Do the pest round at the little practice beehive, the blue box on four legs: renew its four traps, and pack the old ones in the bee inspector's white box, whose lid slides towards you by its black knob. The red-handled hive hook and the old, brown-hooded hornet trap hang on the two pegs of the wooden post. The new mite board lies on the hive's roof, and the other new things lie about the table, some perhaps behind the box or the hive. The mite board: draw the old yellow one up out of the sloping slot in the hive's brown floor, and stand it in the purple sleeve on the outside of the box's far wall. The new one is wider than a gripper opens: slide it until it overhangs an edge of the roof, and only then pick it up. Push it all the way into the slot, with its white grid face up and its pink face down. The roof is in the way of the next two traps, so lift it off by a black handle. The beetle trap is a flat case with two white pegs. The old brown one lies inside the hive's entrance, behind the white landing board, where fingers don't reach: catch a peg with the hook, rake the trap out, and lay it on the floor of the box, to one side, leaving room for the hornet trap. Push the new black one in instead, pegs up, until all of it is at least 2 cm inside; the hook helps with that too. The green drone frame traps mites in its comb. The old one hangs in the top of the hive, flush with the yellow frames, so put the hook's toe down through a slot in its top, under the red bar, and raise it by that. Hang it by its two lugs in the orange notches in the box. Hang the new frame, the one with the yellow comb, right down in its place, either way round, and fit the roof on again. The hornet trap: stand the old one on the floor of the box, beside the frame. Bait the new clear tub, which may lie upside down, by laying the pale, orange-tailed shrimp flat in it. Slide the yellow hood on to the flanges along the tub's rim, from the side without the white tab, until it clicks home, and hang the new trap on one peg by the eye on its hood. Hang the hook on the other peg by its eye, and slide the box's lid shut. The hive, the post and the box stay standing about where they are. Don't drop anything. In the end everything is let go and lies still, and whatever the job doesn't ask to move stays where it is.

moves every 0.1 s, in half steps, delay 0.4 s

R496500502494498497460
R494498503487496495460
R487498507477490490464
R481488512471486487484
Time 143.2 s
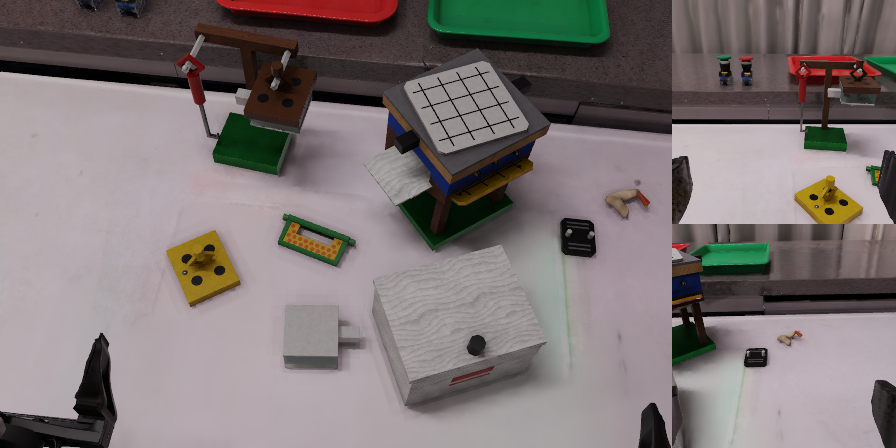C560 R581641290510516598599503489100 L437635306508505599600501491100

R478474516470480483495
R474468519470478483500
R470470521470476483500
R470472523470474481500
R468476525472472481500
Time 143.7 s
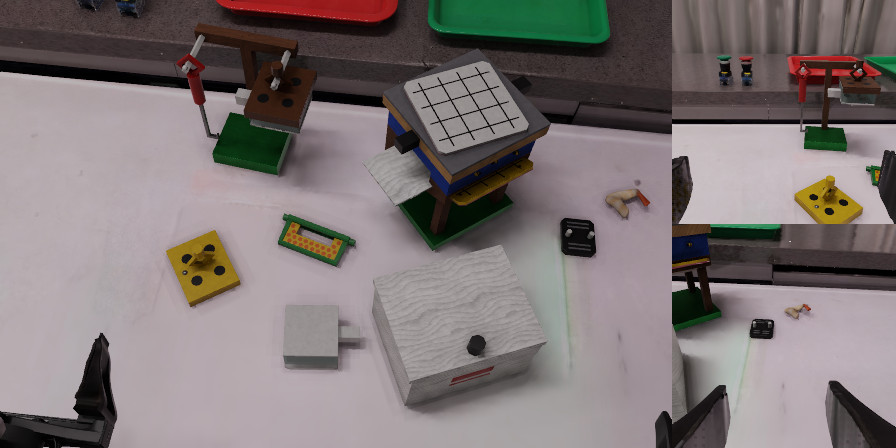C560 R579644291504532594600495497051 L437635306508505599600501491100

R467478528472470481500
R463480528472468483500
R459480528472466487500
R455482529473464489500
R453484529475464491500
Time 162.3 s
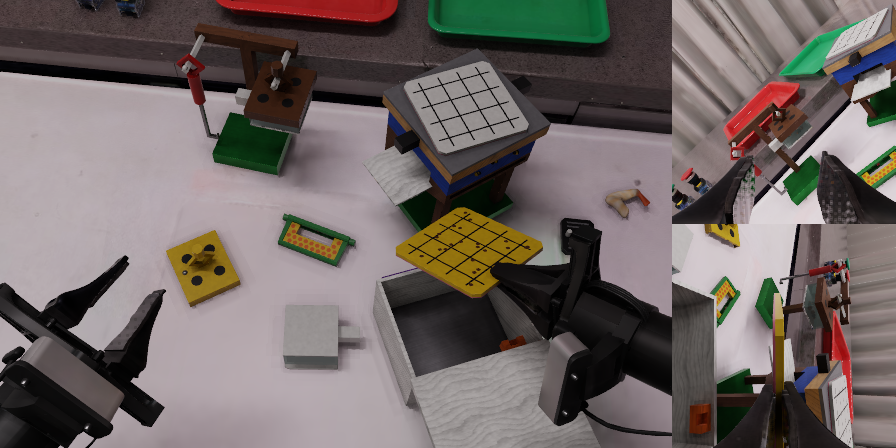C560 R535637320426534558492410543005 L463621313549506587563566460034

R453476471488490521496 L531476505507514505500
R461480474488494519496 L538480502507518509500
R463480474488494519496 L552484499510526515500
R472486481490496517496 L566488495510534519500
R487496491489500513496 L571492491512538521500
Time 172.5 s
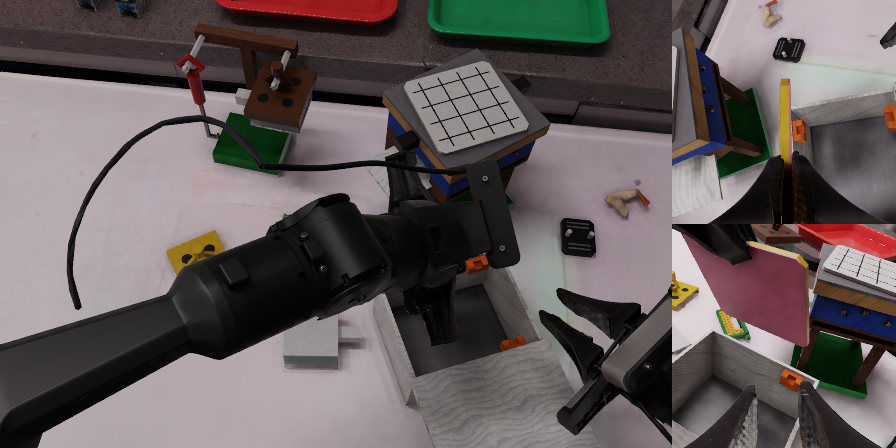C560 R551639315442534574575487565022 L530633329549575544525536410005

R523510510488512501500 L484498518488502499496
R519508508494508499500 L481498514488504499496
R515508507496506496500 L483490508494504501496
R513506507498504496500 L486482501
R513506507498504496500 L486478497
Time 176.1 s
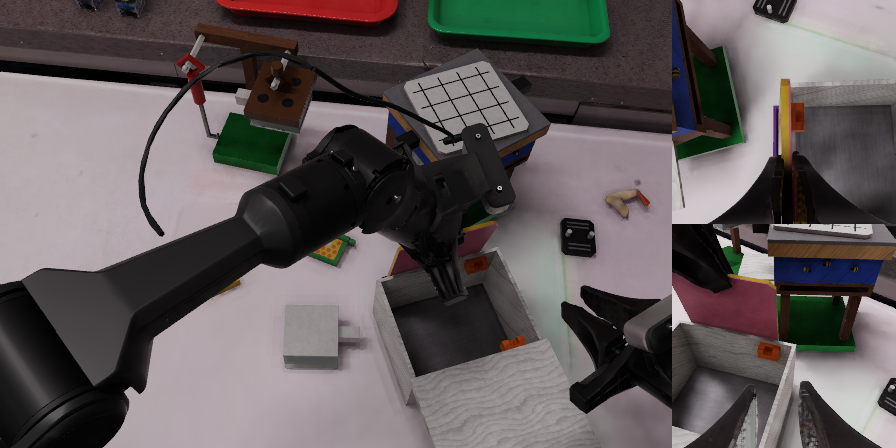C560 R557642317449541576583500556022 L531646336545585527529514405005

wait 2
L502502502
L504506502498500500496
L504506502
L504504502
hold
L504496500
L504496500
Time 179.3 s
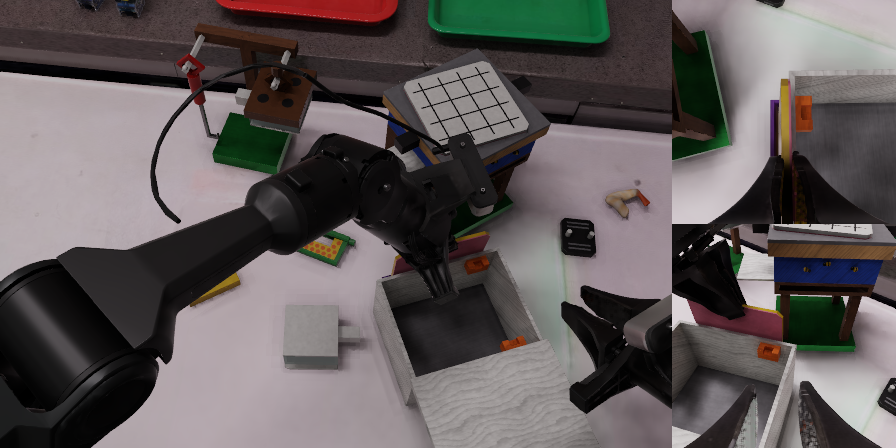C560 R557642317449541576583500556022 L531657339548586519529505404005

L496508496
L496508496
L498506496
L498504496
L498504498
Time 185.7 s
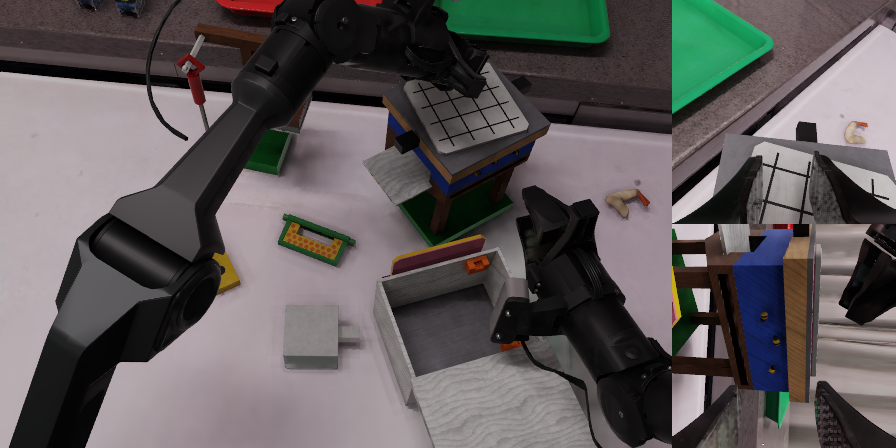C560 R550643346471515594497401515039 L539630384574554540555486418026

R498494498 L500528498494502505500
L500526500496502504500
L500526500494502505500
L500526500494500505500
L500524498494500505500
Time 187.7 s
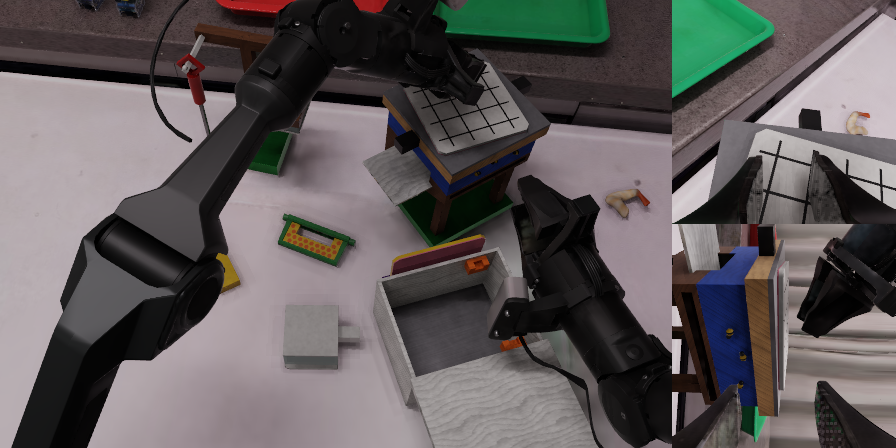C560 R547638345467509594497400509039 L539633383573557538555485418026

L500496502502500498505
L500494502
L500496500
hold
L504506496
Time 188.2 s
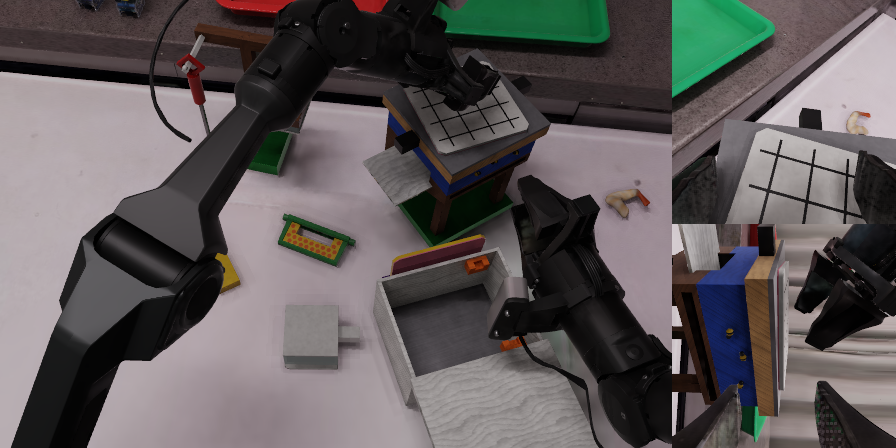C560 R547638345467509594497400509039 L538633383573557539555485418073

L504516496
L502524496
L502526496498500500500
L502526496
L503526494
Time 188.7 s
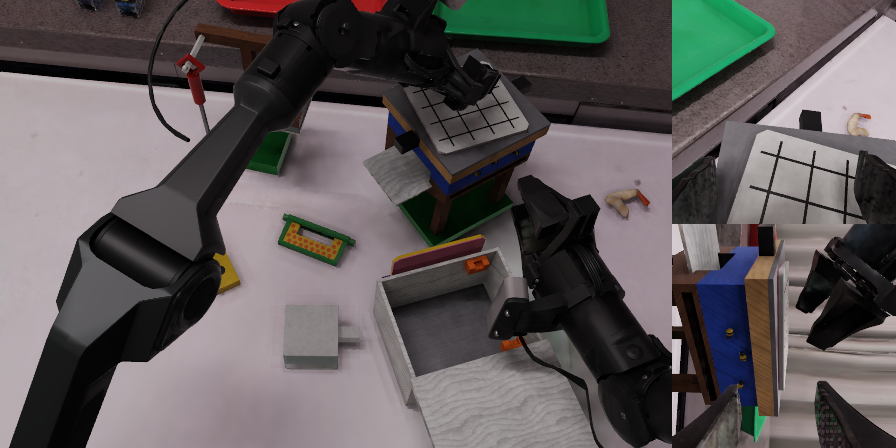C560 R547638345467509594497400509039 L538633383573556539555486418074

L508518481
L513510469
L518510458
L521512454
L521516454496504502500
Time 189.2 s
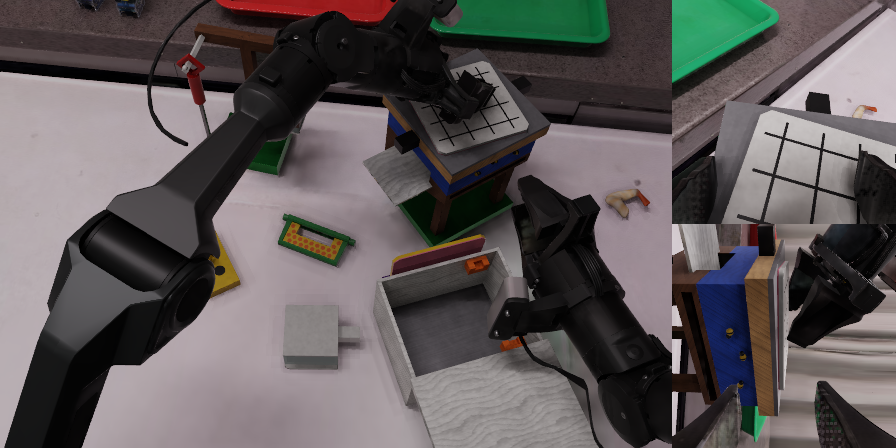C560 R547638345467509594497400509039 L538638383572556540556486419074

L521520452494504503500
L521522452494504505500
L519524452494504505500
L514524464494504503500
L508524479494502503500
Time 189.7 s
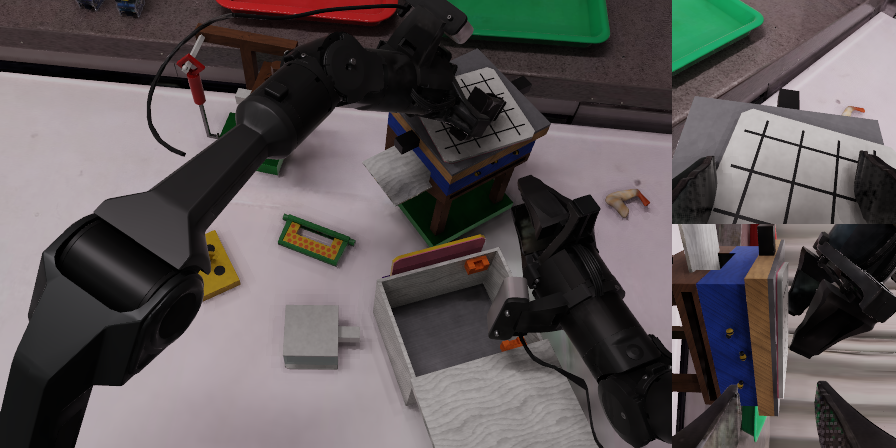C560 R547638345467509594497400509039 L541637376573555541556487418074

L501504494494502503500
L498486502494502503500
L496470504
L495466509496500502500
L495490509
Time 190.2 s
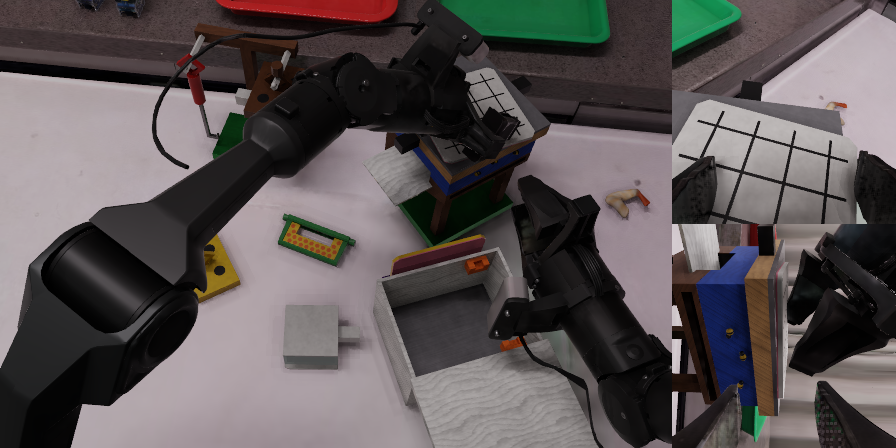C560 R547638345467509594497400509039 L543637371573555540556486418074

L495512507497500506500
L496524504495500507500
L496528504495500507500
L496526504494500505500
L498524504
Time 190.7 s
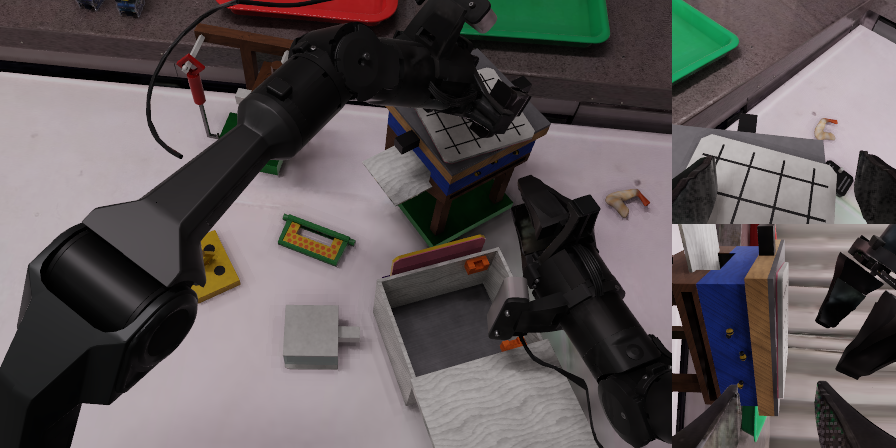C560 R547638345467509594497400509039 L543627371574553540555486418074

L498518504
L498512504
L498504502
hold
hold
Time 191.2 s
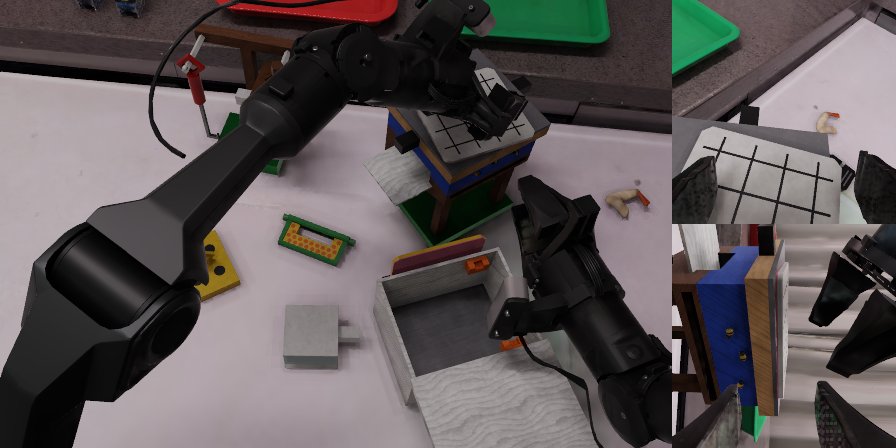C560 R547638345467509594497400509039 L543630372573556539555486418074

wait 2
L494500517
L487500533
L483504546500498500500
L481510548
L486510536
L492518519
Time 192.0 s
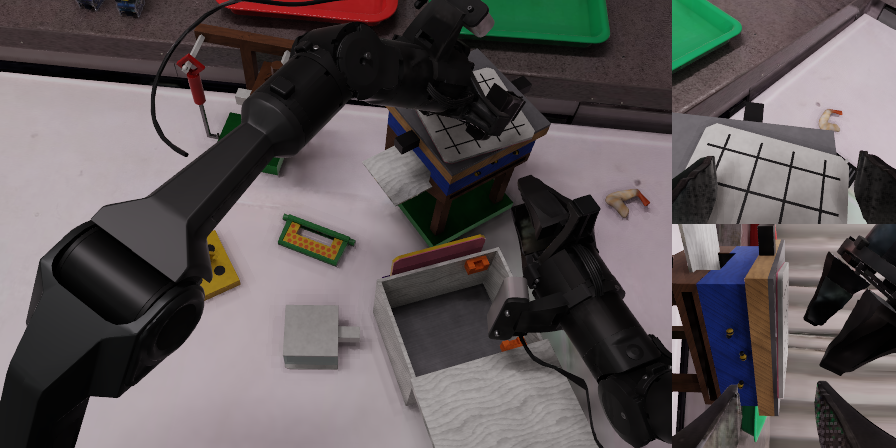C560 R547638345467509594497400509039 L542630374573556539555486418074

L498520504
L502520500
L502520500
L504514500
L504512500
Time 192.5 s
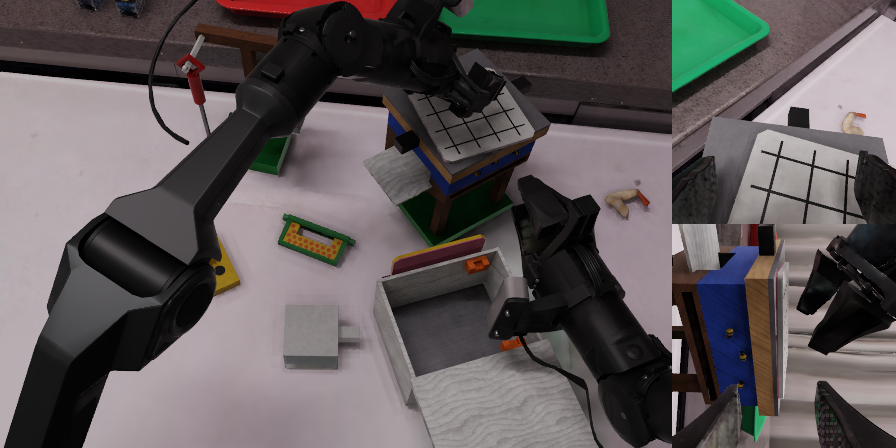C560 R547638345467509594497400509039 L539633381572557540556485419074

L504510500
L504506500
L502506498
L502504496
L501504494
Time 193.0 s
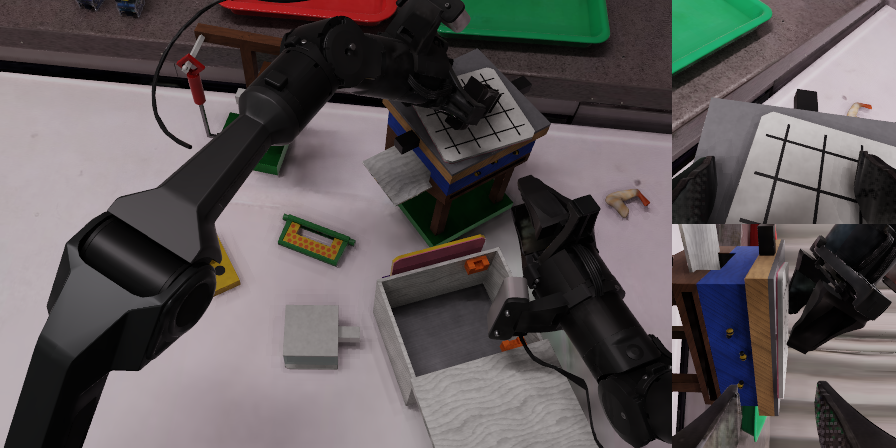C560 R547638345467509594497400509039 L539638381572557540556486419074

L501506494
L501504494
L501504494
L501504494
L502504496
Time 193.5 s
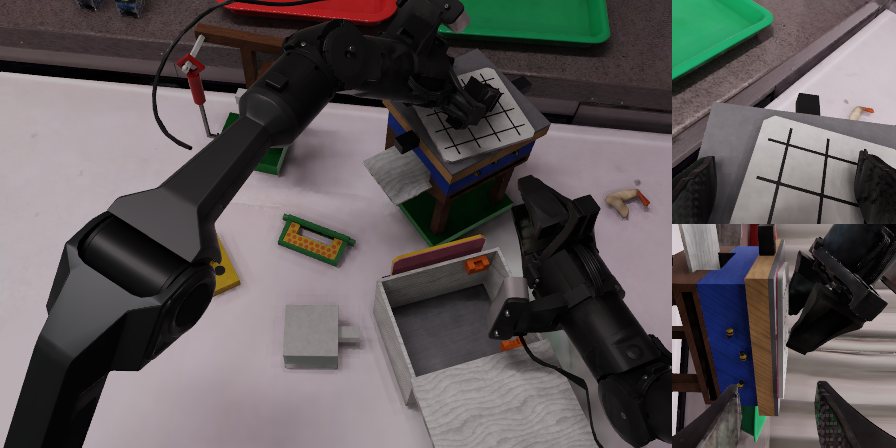C560 R547638345467509594497400509039 L539638382572556540556486418074

L502504496
L502504498
L500504498
hold
L500504498
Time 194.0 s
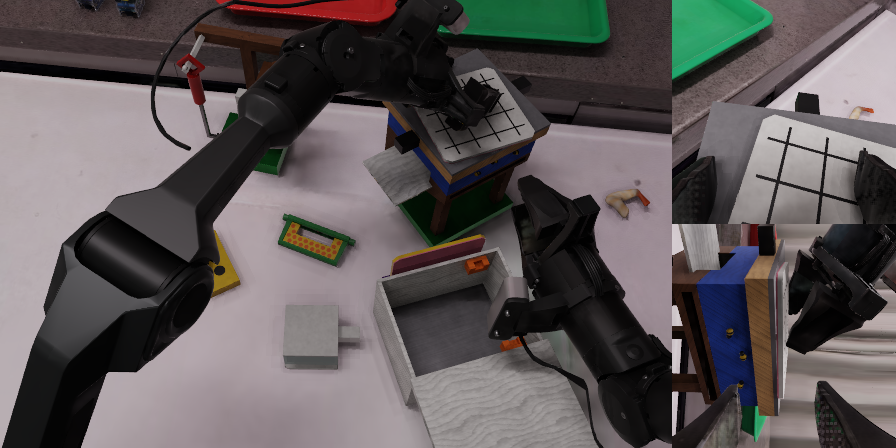C560 R547638345467509594497400509039 L539638381573556540556486418074

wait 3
L503506490
L506508483
L508508477
L513508472
L517508470
L519508468
L517510474
L517510474
L518510476
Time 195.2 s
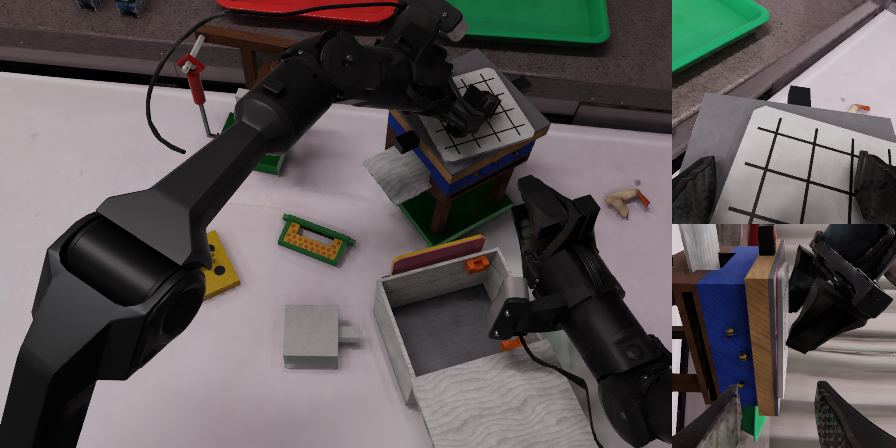C560 R547638345467509594497400509039 L539638378572556541557486419074

L517512474
L519510472
L519510472
L521510472
L518510476
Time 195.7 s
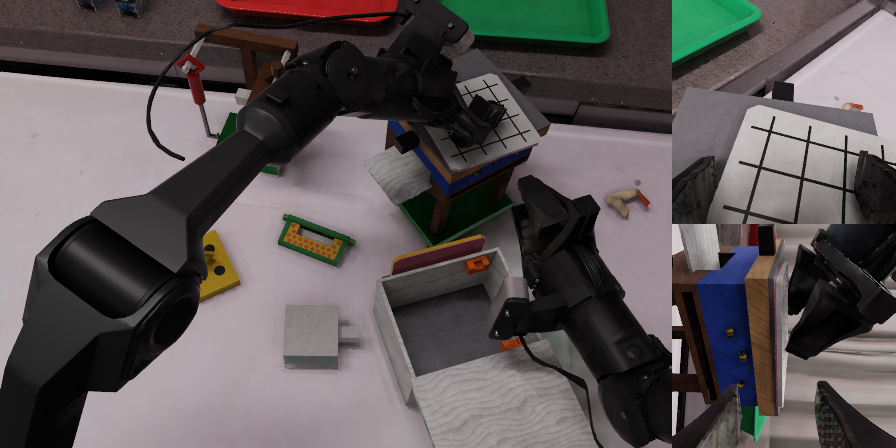C560 R547638345467509594497400509039 L540638375572555542557487419074

L516510482
L513510487
L513510489
L513510489
L513510489
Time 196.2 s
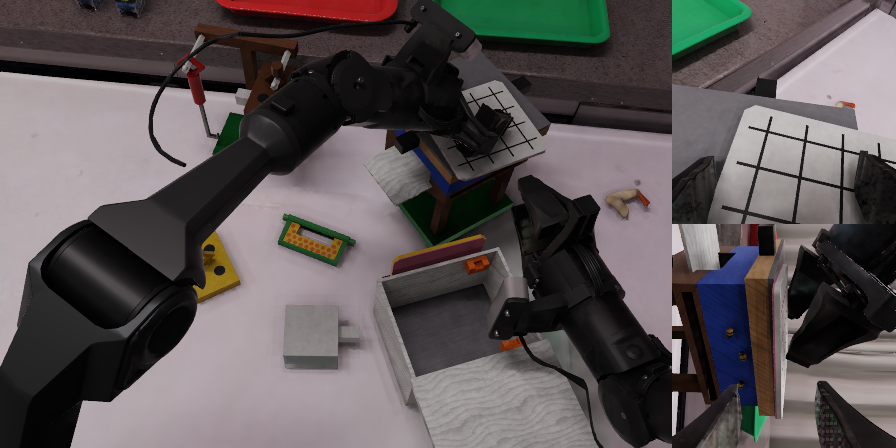C560 R547638345467509594497400509039 L541637373572555542557487419074

L511510489
L507510493
L504508496
L502508498
L502508498
L500508498
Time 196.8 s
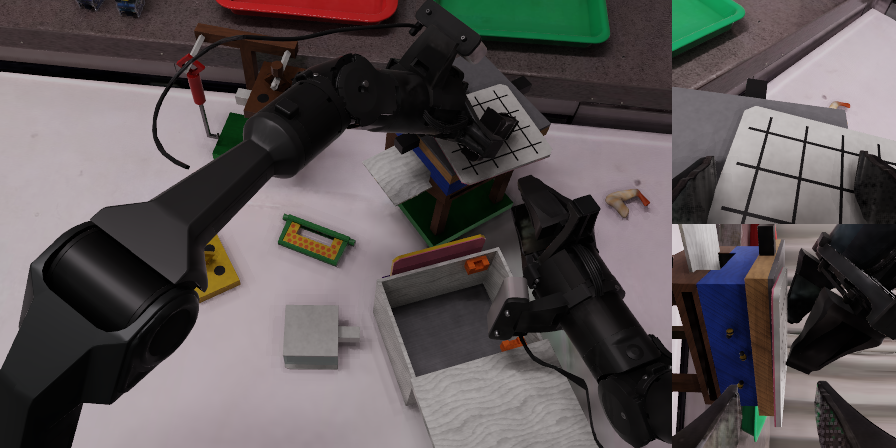C560 R547639345467509594497400509039 L543637371573555541556486418074

L502508498
L502506498
L500506500
L500506500
L500506500
L500506500
L500506500
L500506500
L500504500
L500504500
L500504500
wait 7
R500502516500498500500 L498482502
R498502534498494498500 L497462506
R495502547498492498500 L476452502502500504500
R489506551498490498500 L456442499505500508500
R488510541498492498500 L429448491509500513500
R487510531 L410452487512502519500
R489508525 L398454488516502520500
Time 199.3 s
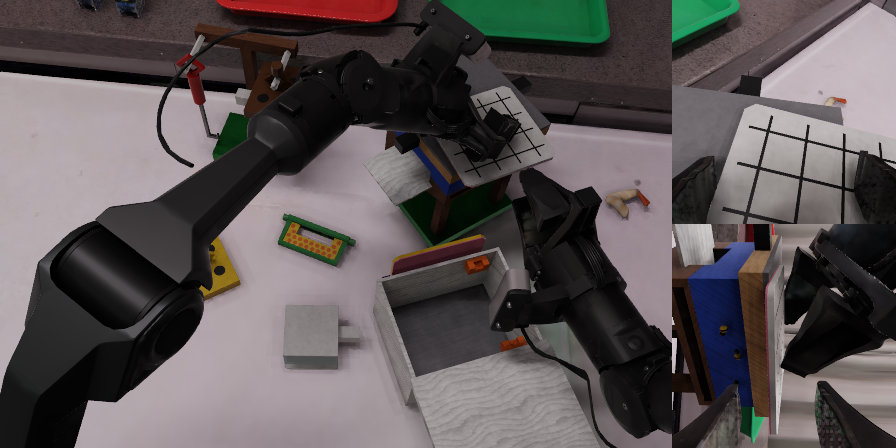C560 R548638349465509593497400509039 L543638370572558538555485418074

R492504517 L422454502517500512500
R493502511 L428456507519498508500
R494502505 L435458509521498504500
R494502503 L433460509521498504500
R494502503 L439460514521498504500
